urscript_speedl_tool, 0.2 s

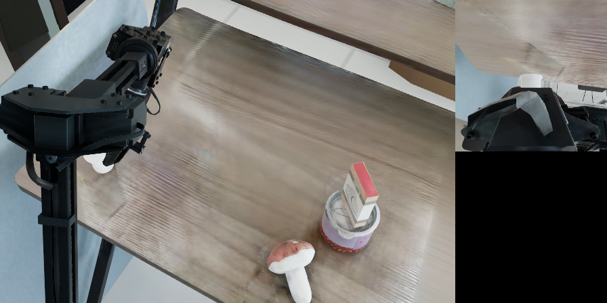R -168 556 401, -45 72 -52, 84 15 -52, 25. Camera 625, 0 81 58, 100 0 0

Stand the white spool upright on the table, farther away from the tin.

speedl(in_tool([0.029, -0.036, 0.023, -0.10, -0.72, 0.56]), a=5)
rq_move(168)
